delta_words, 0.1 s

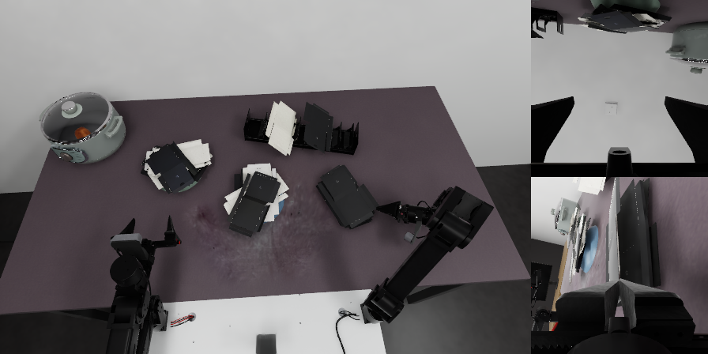R 383 924 423, -86 37 35, 45 87 19, 0. L -334 803 329, -3 14 99, -100 9 -4, 106. Camera 986, 0 86 51, 100 1 0

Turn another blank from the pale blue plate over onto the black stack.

R right 2 up 1 away 1 open 40 L right 0
